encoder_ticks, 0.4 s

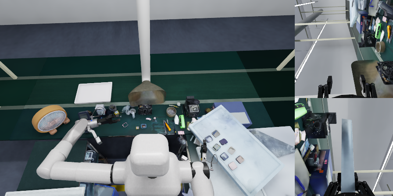R joints -78 8 17 -130 -65 2 -36, 217 -373 195, 97 -23 1, -1 1 100, 25. L joints 49 95 -26 -95 44 -58 49, 368 228 309, 23 -97 -1, 1 1 -100, 61. Camera -119 5 1295, 55 1 -83, -2 -100 -2
1158,2136,2242,568,1314,2076,1633,25,2608,3124,1754,964,2553,1392,2602,61

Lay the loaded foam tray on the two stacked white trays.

1119,2040,2078,660,1290,2215,1455,0,2602,3125,1761,964,2553,1393,2603,62
